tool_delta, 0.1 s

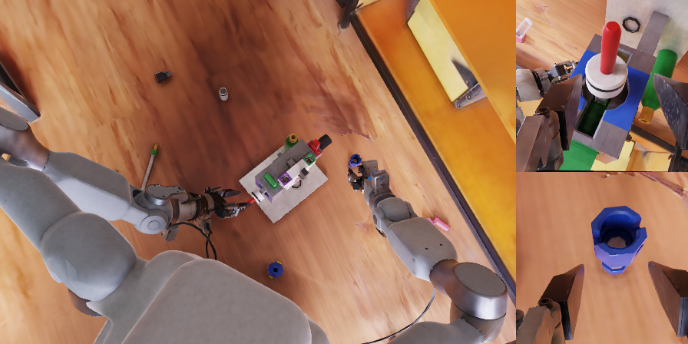R 318 1374 312, -12 78 61, 98 -2 21, 48. L -41 1184 181, 68 70 21, -62 40 67, 50. Camera 1427, 0 98 21, 100 0 0

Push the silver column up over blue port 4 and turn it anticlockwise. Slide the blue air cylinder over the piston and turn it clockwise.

R497498498494515506501 L503502490498505484517
